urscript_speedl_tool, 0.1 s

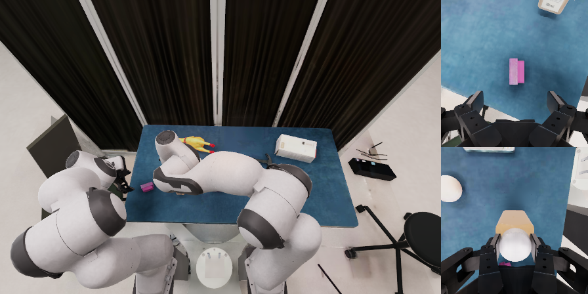R -187 1002 427, -2 100 -3, 1 -3 -100, 38. L -424 1056 428, 32 94 13, 36 0 -93, 85. Camera 1197, 1 86 51, 100 -2 0

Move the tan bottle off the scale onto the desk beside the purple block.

speedl(in_tool([-0.112, 0.030, 0.023, 0.00, 0.00, 0.00]), a=5) # right
rq_move(254) # right
speedl(in_tool([0.000, 0.000, 0.000, 0.00, 0.00, 0.00]), a=5) # left
rq_move(0) # left
